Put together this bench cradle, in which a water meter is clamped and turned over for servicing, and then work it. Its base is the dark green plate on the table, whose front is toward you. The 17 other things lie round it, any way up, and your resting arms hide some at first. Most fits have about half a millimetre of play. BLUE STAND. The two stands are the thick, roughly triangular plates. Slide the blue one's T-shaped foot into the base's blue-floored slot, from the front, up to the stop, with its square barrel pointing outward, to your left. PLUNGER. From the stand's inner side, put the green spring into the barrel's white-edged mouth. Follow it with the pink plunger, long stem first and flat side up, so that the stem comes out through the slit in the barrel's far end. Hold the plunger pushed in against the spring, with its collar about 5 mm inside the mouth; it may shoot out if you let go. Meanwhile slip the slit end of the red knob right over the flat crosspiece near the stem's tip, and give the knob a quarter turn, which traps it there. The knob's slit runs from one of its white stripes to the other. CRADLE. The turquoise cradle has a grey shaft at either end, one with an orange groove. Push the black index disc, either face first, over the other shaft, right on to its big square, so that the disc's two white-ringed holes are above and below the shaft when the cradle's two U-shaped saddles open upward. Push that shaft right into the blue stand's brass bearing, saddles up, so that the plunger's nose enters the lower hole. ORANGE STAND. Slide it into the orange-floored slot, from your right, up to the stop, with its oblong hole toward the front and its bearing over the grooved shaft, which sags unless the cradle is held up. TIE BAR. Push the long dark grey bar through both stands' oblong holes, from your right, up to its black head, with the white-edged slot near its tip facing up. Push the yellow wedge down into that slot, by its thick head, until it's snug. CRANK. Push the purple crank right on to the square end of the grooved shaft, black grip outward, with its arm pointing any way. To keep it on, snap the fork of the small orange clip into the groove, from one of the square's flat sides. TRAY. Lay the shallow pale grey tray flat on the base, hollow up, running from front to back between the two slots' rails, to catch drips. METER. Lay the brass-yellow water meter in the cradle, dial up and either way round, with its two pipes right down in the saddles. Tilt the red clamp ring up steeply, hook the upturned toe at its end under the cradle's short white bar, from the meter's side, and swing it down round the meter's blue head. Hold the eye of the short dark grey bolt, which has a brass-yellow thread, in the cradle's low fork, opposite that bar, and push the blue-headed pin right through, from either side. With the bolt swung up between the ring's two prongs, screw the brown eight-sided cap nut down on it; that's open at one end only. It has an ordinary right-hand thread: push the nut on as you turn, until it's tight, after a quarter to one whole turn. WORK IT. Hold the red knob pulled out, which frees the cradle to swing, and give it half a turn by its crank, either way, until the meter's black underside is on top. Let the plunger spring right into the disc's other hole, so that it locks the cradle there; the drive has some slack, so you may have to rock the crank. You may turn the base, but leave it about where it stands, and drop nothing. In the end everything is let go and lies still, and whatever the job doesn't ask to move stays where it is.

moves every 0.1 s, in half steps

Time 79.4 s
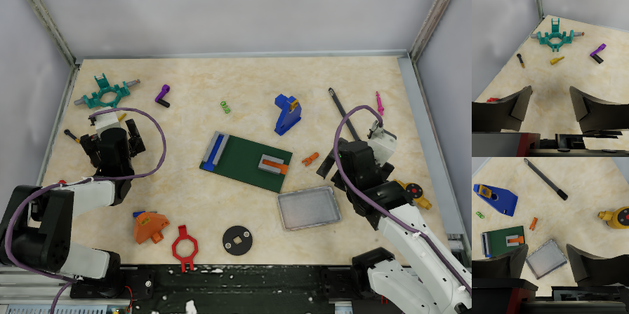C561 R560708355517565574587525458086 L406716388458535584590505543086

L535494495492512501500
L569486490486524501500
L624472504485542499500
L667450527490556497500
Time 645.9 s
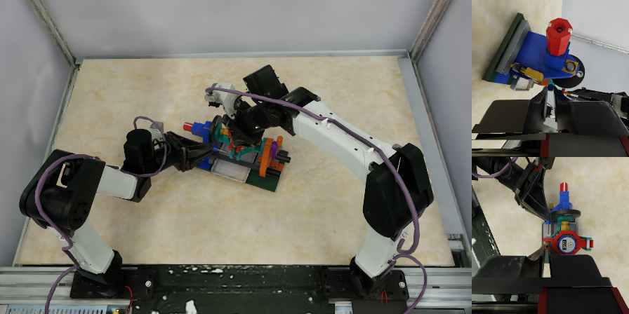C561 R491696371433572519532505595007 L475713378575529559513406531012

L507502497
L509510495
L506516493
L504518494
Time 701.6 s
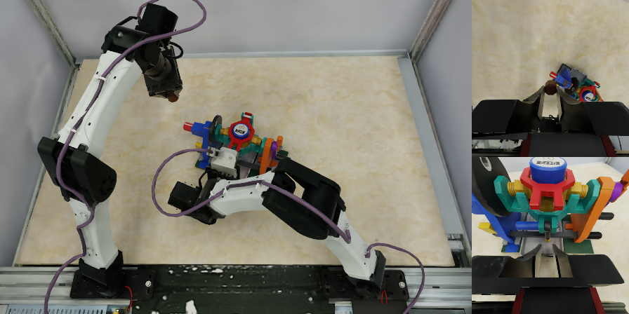C561 R491725367532527591595495468024 L453681399498588547598493518026

R505486519500504506500
R506486517500504506500
R506488517500502506500
R505488513500502506500
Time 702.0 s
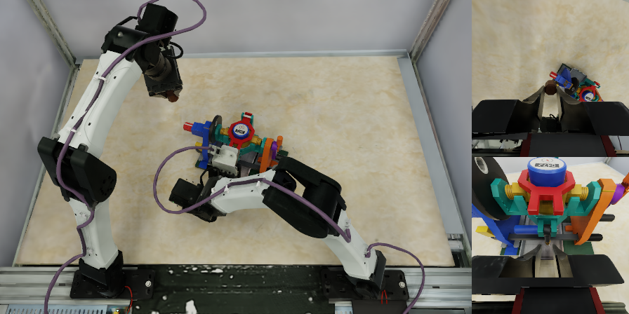C561 R492726369533527591594495467024 L453681399498588547598493518026

R504488511500502506500
R502484510501502508500
R501484508501502508500
R501484508500502506500
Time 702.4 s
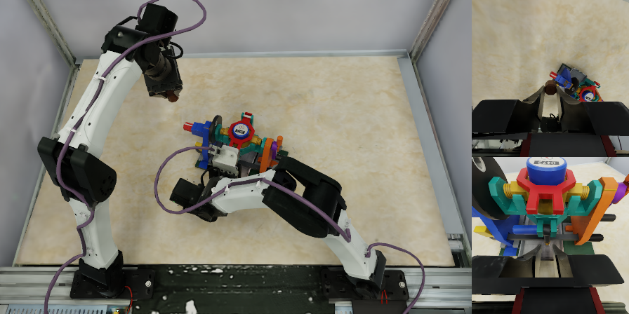C561 R492726369533527591594496467024 L453681399498588547598493518026

R503484507500502506500
R501484508500502506500
R500484506
R497488503
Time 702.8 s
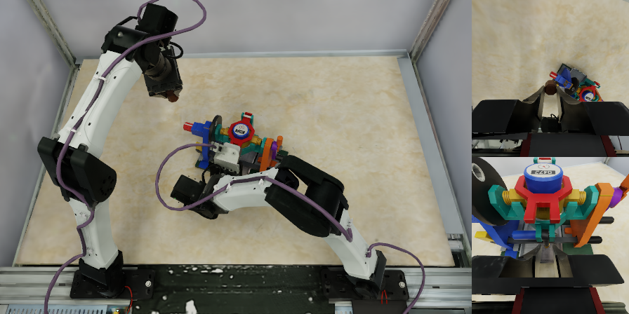C561 R492724370534526590594497466024 L453681399498588547598493518026

R496494500
R497502497
R497506497
R497506497
R499506498
R499506498
R499506498
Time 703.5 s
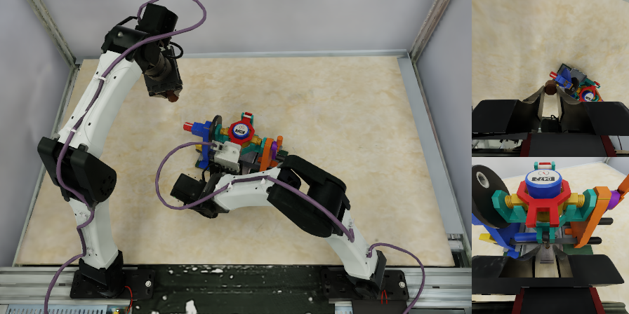C561 R492723370533527590594498466024 L453681399498588547598493518026

R499504498
hold
hold
R500502500499500498495
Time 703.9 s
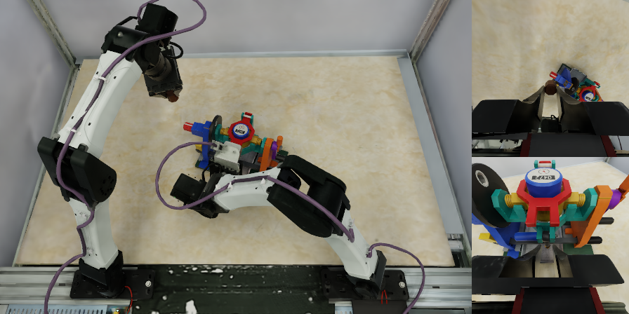C561 R492724370533527590594499466024 L453681399498588547598493518026

R500502500499500498495
R500502500499500498494
R500502500499500498494
R500502500499500498495
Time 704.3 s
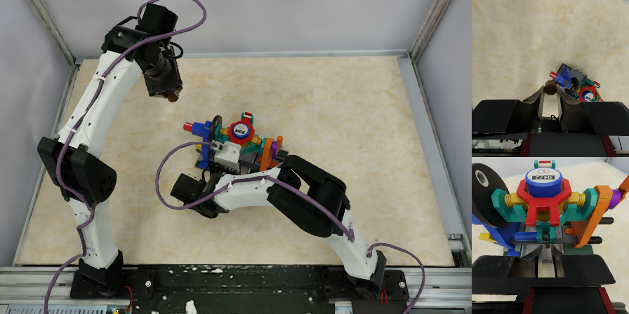C561 R492724370533527590594499466016 L453681399498588547598493518026

R500502500500500500494
R501502502500500500495
R500502500500500500495
R500502500500500500495
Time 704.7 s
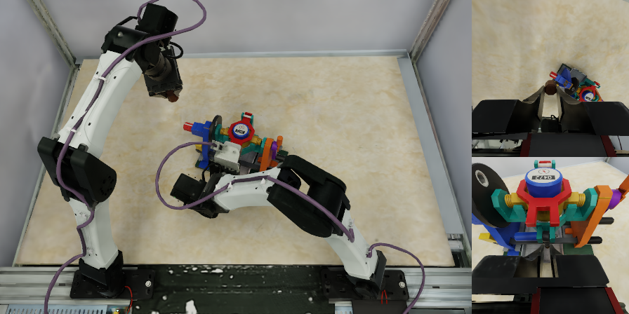C561 R492724370533527590594499466012 L453681399498588547598493518026

R500502500500500500495
R500502500500500500495
R500502500500500500507
hold
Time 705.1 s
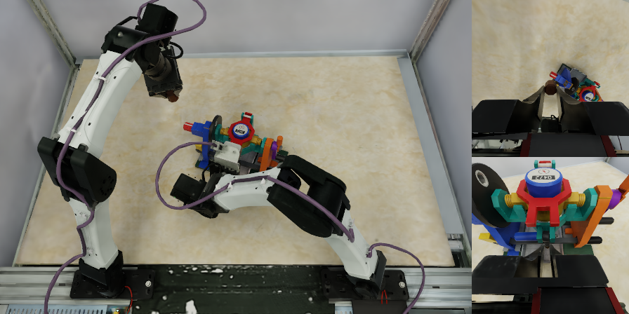C561 R492724370533527590594499466011 L453681399498588547598493518026

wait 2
R500502494497500499500
R499502487496500500500
R499502486494500500500
R496500484493500503500
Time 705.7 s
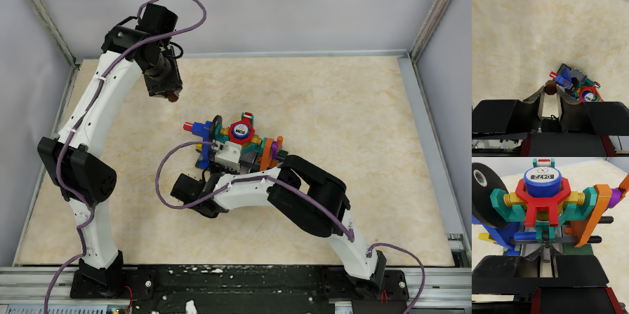C561 R492724370533528590594499465012 L453681399498588547598493518026

R495500481492500501500
R493500477492500501500
R492498475489498500500
R494498472489498500500
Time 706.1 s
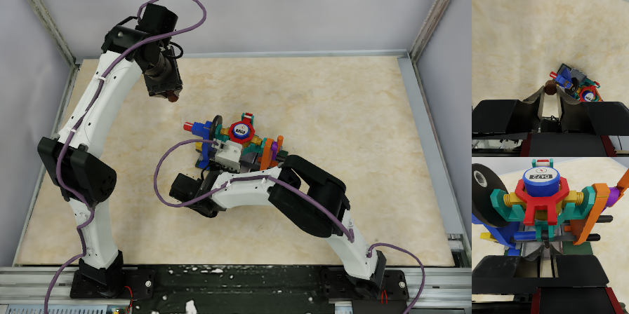C561 R492723369534531589593500464012 L453681399498588547598493518026

R491498471489498500500
R490496469489498500500
R490492468487498501500
R490490468487496501500
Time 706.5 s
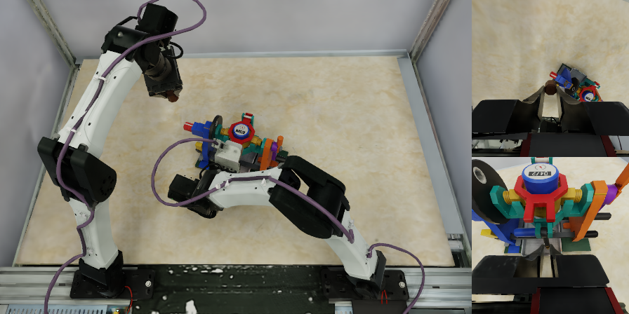C561 R492723367534536587593499464012 L453681399498588547598493518026

R487488466487496501500
R487484466487496501500
R486480465486496501500
R486478465486496503500
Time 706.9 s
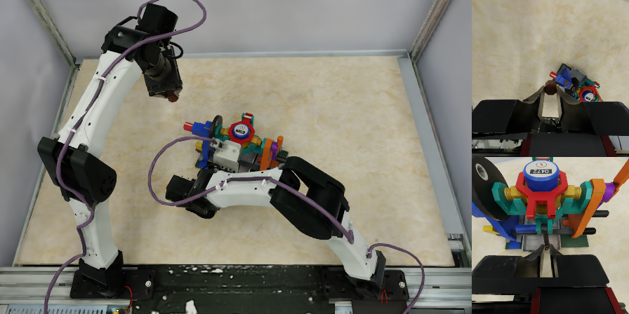C561 R491722364534540585593498464012 L453681399498588547598493518026

R487474466486496503500
R487470466484496504500
R488466468484496504500
R488462468485496506500
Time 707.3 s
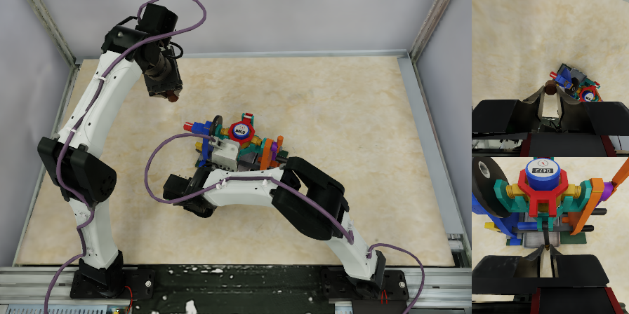C561 R490721363534544583593496464012 L453681399498588547598493518026

R488458470486496508500
R489454472486496508500
R490450474486496508500
R491446478488496507500
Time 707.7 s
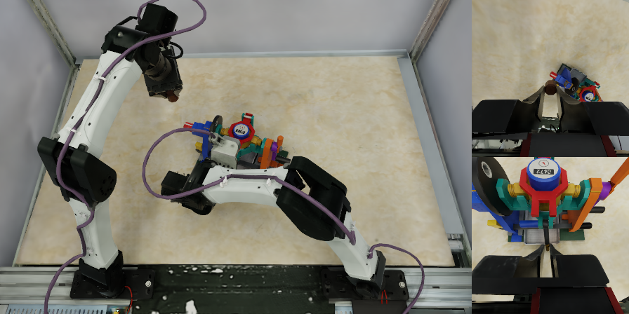C561 R489719361533550580593495465012 L453681399498588547598493518026

R493444481488496507500
R494442485490496508500
R496440489490496508500
R497440493490496508500
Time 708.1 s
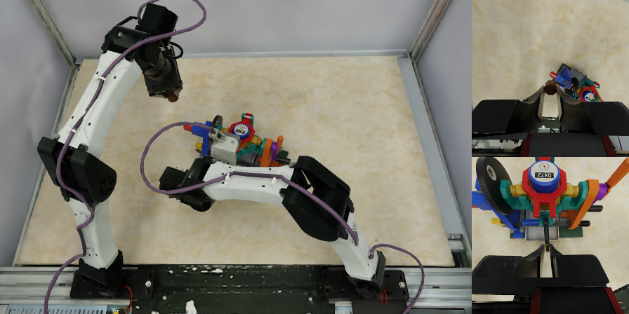C561 R489716359531555577594495465012 L453681399498588547598493518026

R497438499490496508500
R499438503492496507500
R500436504492498507500
R501436508494498507500
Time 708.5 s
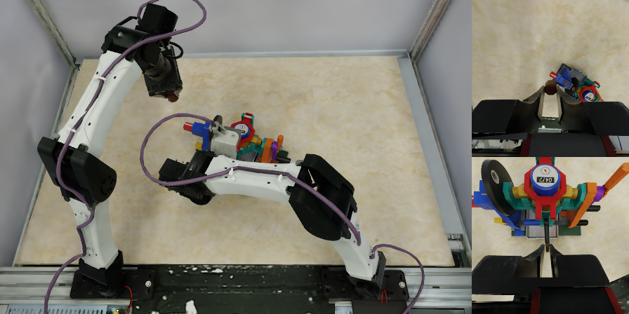C561 R488713359530561573594494466012 L453681399498588547598493518026

R500434511495498508500
R501436514495498508500
R503434518497498510500
R504432522497498510500
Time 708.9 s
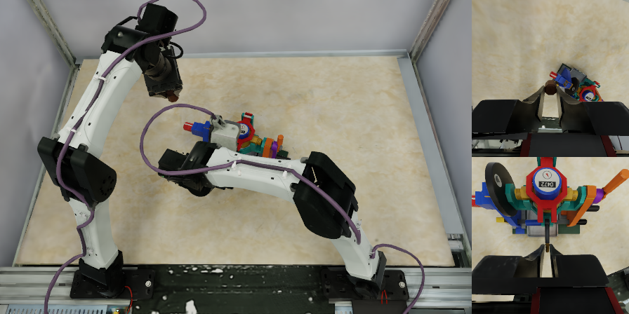C561 R488711359529567569594493467012 L453681399498588547598493518026

R506432526500498511500
R507432529500500511500
R510430537504502511500
R510430543507504512500
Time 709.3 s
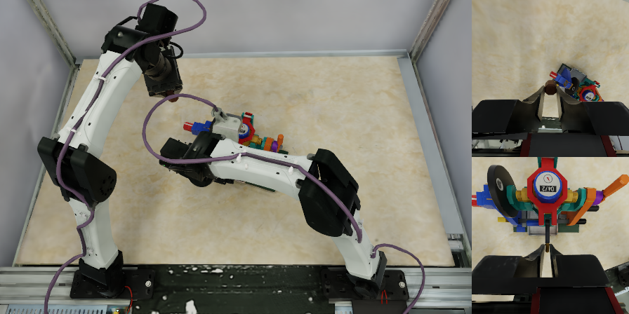C561 R488708360527572564595493468012 L453681399498588547598493518026

R511434541512504508500
R511438539516504507500
R511440534517504506500
R510444532517504506500
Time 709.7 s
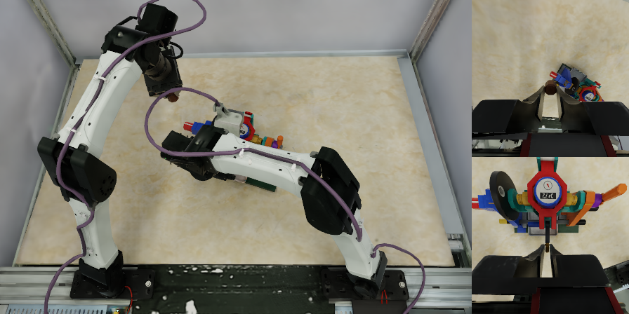C561 R488707361526574562595494468012 L453681399498588547598493518026

R510444531517504506500
R509444529517502506500
R509448529517502504500
R508458525516502502500
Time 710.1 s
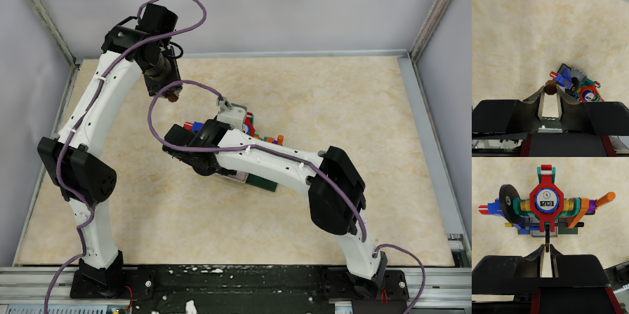C561 R489702363524572565594498467012 L453681399498588547598493518026

R503478518513502499500
R500498506507500497500
R495510498
R493512494
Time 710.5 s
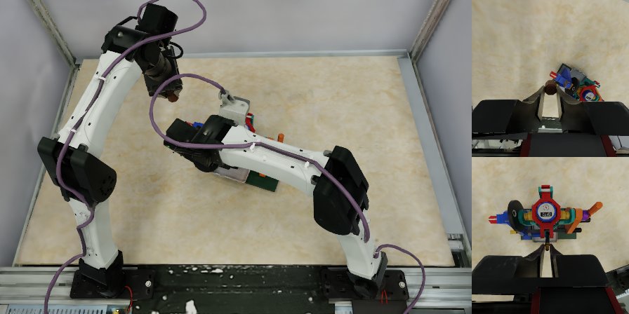C561 R491699366526568568594499466012 L453681399498588547598493518026

R493514492
R493514494
R495514493
R495514493
R496514495
R496512495
